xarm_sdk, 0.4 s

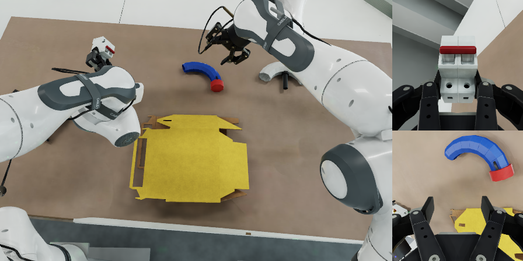R 660 -25 178, 4 54 -84, -33 -79 -52, 70. L 613 338 201, 89 43 -14, 8 -45 -89, 39. Camera 8 1 965, 43 2 -90, 7 -100 2
right.set_servo_cartesian([659.7, -25.3, 177.9, -148.5, 8.5, -17.4])
right.set_gripper_position(677)
left.set_servo_cartesian([613.1, 337.6, 201.4, -98.6, -25.8, -60.6])
left.set_gripper_position(374)

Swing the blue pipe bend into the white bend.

right.set_servo_cartesian([682.8, -85.7, 154.1, -158.1, 9.0, -23.7])
right.set_gripper_position(682)
left.set_servo_cartesian([591.4, 372.0, 196.5, -105.9, -35.2, -49.5])
left.set_gripper_position(0)
